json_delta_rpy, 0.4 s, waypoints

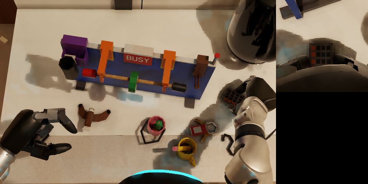R 401 -217 11, 21 48 -85, 91 -42 -1, 42, tips -31 57 128, -29 107 123, -56 44 54. L 200 170 185, 0 -88 -47, 90 -21 39, 23, tips 7 70 130, 3 99 133, 43 41 59. Camera 16 30 871, 40 2 -92, 10 -100 2

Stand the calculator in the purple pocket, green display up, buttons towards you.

{"right": {"position": {"x": -25.7, "y": 11.3, "z": 39.6}, "rotation": {"roll": -0.6, "pitch": 0.8, "yaw": 10.8}, "grip": 0.30, "index": {"index_x": 0.0, "index_y": 0.2, "index_z": 0.0}}, "left": {"grip": 0.30, "thumb": {"thumb_x": 0.0, "thumb_y": 0.4, "thumb_z": -0.1}, "index": {"index_x": -0.1, "index_y": -0.4, "index_z": -0.1}, "middle": {"middle_x": 0.0, "middle_y": 0.0, "middle_z": -0.1}}}
